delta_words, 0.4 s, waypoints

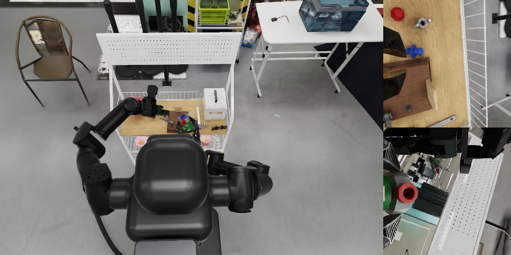R -22 1085 679, -33 -33 88, 89 -42 17, 60. L -142 1172 773, 28 86 44, 96 -22 -17, 19. Camera 1268, 2 87 50, 100 -2 0

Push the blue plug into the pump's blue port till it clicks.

R right 0 tipaway 0 close 41 L left 18 down 29 away 1 cw 3 tipleft 2 close 1
